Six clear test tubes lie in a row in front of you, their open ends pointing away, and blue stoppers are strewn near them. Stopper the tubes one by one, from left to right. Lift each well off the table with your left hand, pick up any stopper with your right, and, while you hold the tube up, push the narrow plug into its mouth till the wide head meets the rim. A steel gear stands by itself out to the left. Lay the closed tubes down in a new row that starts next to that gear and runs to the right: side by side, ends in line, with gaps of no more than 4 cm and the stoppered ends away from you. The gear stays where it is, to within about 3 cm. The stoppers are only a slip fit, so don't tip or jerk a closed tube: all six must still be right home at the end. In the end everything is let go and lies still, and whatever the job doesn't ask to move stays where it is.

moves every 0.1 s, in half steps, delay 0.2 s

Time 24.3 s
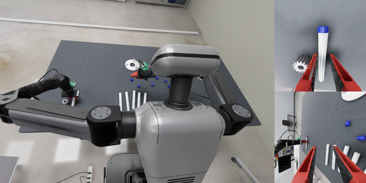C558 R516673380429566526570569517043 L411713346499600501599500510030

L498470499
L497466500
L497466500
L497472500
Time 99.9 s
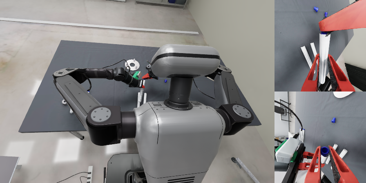C558 R535676381431572511572564528020 L534682364570570514570438465018

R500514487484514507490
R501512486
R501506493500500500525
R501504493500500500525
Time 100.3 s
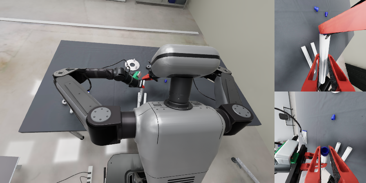C558 R535678379429569510570570514020 L534682364569571514570438465018

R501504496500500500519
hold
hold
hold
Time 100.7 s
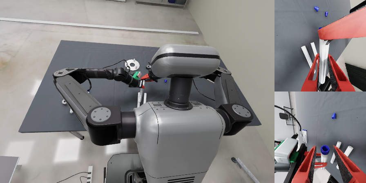C558 R535678378428569509570570515043 L534683364569571514570438465018

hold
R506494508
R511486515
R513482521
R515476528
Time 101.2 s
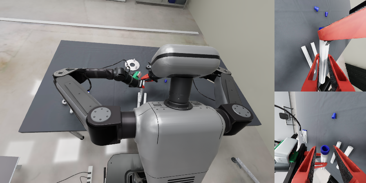C558 R535678378428569509569570515043 L534683364569571514570438465018

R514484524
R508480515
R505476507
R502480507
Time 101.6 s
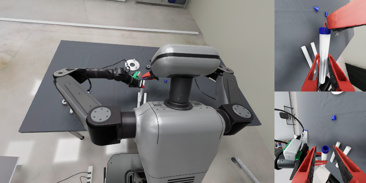C558 R537675380428569508569570515043 L534682364569571514570438465018

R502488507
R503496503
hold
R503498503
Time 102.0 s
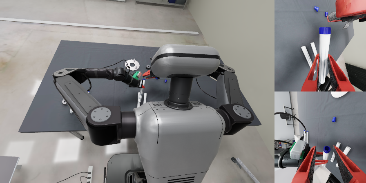C558 R537672382428569509569570515043 L534682364569571514570438465018

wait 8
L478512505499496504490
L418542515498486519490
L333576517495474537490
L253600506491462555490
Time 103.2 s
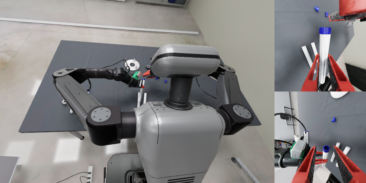C558 R537672382428569509569570515043 L531683365568572515572439466018

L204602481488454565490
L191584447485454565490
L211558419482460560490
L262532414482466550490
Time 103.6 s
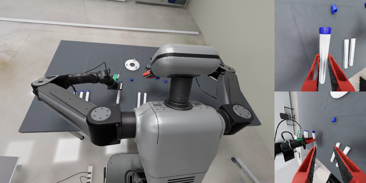C558 R537672382428569509569570515043 L485701364531592523595470489018

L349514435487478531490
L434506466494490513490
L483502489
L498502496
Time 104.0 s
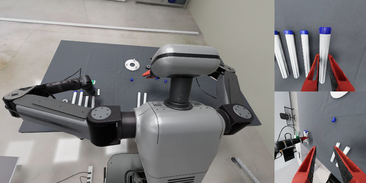C558 R537672382428569509569570515043 L445707351499599517600499509018

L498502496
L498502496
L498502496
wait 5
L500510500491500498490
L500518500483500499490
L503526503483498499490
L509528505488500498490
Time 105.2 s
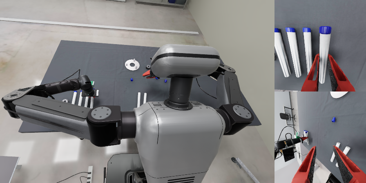C558 R537672382428569509569570515043 L443708350498599513600500510018

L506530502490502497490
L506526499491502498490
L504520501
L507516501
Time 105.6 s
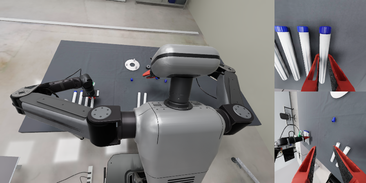C558 R537672382428569509569570515043 L443713350499600504599501510018

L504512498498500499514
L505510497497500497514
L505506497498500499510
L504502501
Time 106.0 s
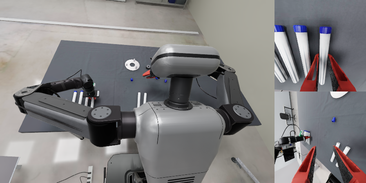C558 R537672382428569509569570515043 L443715350499600502599501510025

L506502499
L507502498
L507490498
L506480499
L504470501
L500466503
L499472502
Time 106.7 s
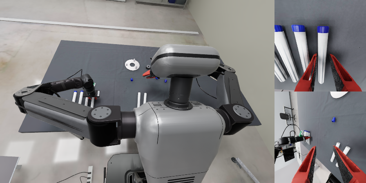C558 R537672382428569509569570515043 L444714350499600502600500509030

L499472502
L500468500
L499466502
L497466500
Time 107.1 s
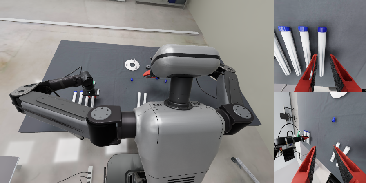C558 R537672382428569509569570515043 L444709350499600502600500509030

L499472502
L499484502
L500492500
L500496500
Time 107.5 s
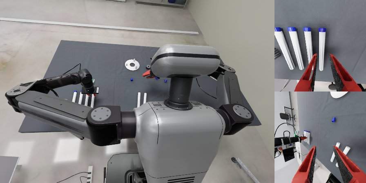C558 R537672382428569509569570515043 L444703350499600503600500509030

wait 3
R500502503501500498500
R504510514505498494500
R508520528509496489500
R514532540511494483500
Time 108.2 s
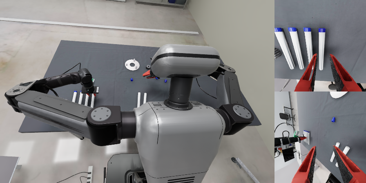C558 R538673382429570510570569516043 L444703351500600503600500509030

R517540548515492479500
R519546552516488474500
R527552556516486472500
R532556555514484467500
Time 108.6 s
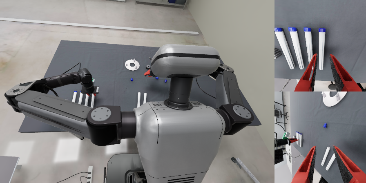C558 R543679391438577514578557526043 L444703350500600503600500510030

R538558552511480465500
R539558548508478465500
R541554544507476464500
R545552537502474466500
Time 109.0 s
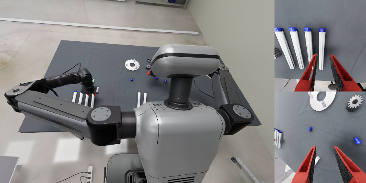C558 R552689404457589517584533542043 L444703350500600503600500510030

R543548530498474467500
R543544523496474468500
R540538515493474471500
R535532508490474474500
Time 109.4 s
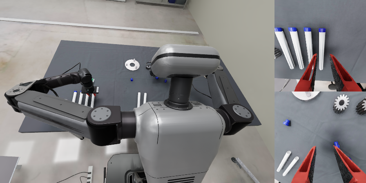C558 R563698412478597513580511559043 L444703350500600503600500510030

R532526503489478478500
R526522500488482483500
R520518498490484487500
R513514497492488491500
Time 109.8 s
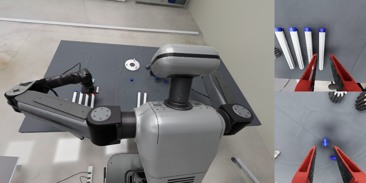C558 R572704415494600505570501571043 L444703350500600503600500510030

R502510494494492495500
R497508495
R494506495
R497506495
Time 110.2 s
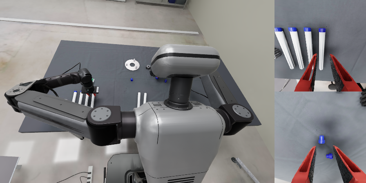C558 R575705415500600501565499576043 L444703350500600503600500510030

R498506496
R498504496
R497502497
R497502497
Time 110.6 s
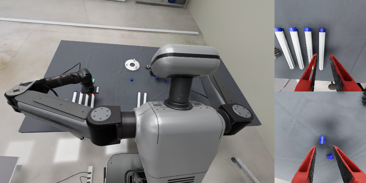C558 R575705415500600500565500576043 L444703350500600503600500510030

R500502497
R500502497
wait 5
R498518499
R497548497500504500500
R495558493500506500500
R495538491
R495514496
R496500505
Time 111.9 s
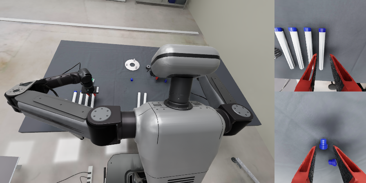C558 R575713414500600499566500575043 L444703350500600503600500510030

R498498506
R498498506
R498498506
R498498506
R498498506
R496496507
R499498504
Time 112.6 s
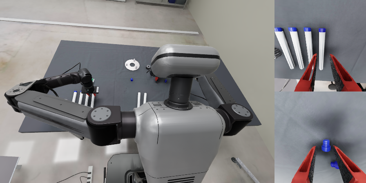C558 R575714413500600499566501575043 L444703350500600503600500510030

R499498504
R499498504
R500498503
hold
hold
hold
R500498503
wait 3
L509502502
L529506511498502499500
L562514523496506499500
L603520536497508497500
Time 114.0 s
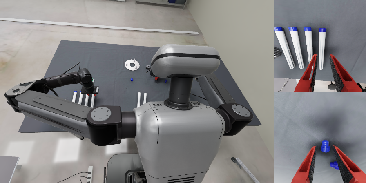C558 R575714413500600499566500575043 L445703350499600502599500511030

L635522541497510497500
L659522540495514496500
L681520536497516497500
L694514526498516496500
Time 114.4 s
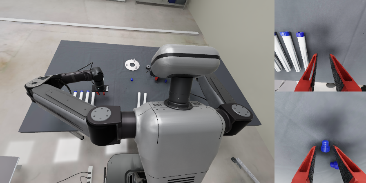C558 R575714413500600499566500575043 L463706356500600499600500509030

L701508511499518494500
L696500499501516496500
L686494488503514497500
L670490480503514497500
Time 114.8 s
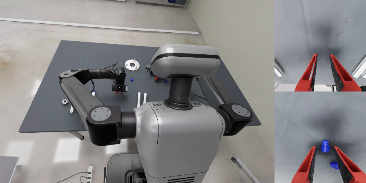C558 R575714414500600499566500575043 L497708361500600498600500503030

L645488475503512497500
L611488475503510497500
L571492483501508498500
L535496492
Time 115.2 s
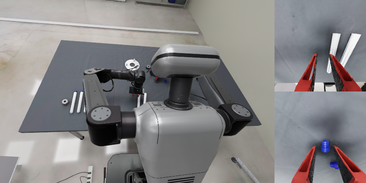C558 R575714414500600499566500575043 L525706358501600499600499497030

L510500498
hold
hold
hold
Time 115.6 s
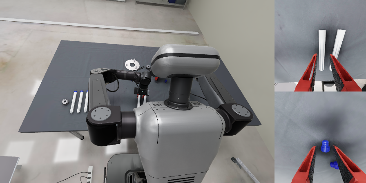C558 R575714414500600499566500575043 L532705356502600499600498494030

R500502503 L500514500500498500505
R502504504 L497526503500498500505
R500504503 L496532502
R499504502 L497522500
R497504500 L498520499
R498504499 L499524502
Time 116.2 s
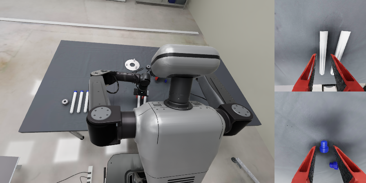C558 R575714414500600500567500574043 L531709357501600499600499496035

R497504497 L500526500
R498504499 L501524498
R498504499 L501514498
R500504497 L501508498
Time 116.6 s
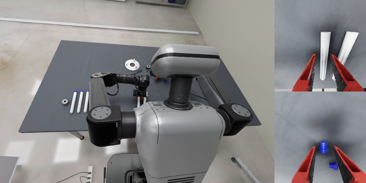C558 R575714415500600500567500574043 L530713357500600499600500496035

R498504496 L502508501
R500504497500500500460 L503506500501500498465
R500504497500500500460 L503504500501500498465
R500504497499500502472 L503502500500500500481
